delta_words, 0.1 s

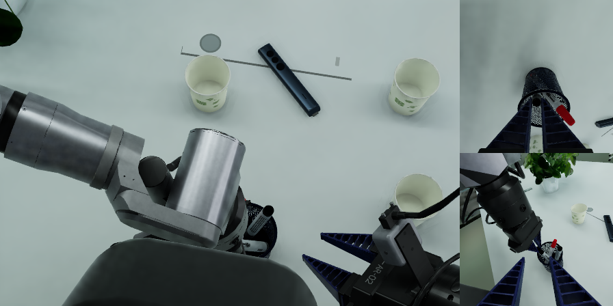R 108 863 201, -76 41 50, 62 25 74, 38. L -8 1022 246, 3 100 3, -26 -2 96, 15. Camera 1140, 0 94 35, 100 0 0

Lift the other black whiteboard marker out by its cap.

R right 0 tipaway 0 open 1 L left 1 up 3 near 1 tipaway 0 close 12
